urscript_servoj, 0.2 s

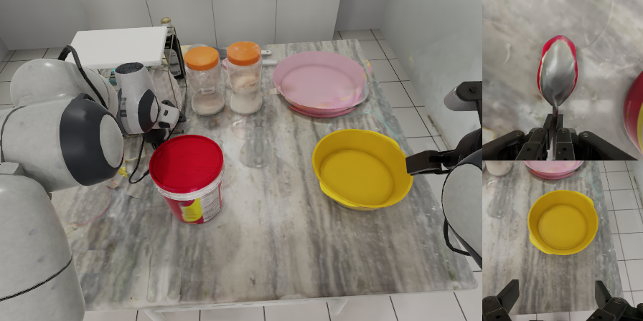R joints -6 -63 -7 -162 -2 126 -10, 351 -310 394, 48 -1 -88, 1 -100 2, 88. L joints 11 38 -6 -100 4 137 54, 661 310 45, -2 -3 -100, -77 -64 4, 8. Camera -7 7 861, 63 5 -78, 3 -100 -4
servoj([-0.0962, -1.1082, -0.1173, -2.8229, -0.0379, 2.1943, -0.1797]) # right
rq_move(0) # right
servoj([0.1867, 0.6653, -0.1028, -1.7452, 0.0627, 2.3829, 0.9365]) # left
rq_move(231) # left

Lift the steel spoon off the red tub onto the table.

servoj([0.1578, 0.7072, -0.0792, -1.7176, 0.0988, 2.4153, 0.9095]) # left
rq_move(255) # left
